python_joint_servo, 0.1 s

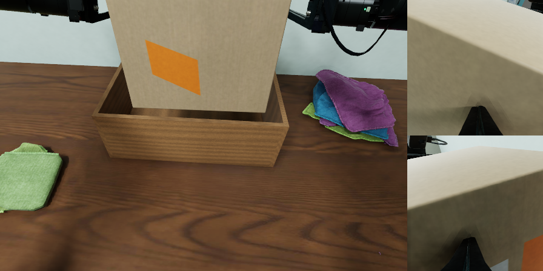R joints -5 106 86 -3 -74 -10, 469 -136 323, 35 93 -11, 91 -37 -20, 0. L joints 3 106 91 -20 70 16, 463 126 313, 35 -91 -21, -87 -40 29, 0. Camera 22 -32 470, 67 3 -74, 6 -100 2
right.servo_j([-0.089, 1.849, 1.507, -0.054, -1.292, -0.181])
right.gripper.move(0.000)
left.servo_j([0.058, 1.842, 1.583, -0.352, 1.224, 0.282])
left.gripper.move(0.000)

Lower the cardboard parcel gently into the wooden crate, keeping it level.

right.servo_j([-0.026, 2.013, 1.828, -0.276, -1.374, -0.373])
left.servo_j([-0.033, 1.986, 1.847, -0.499, 1.329, 0.433])
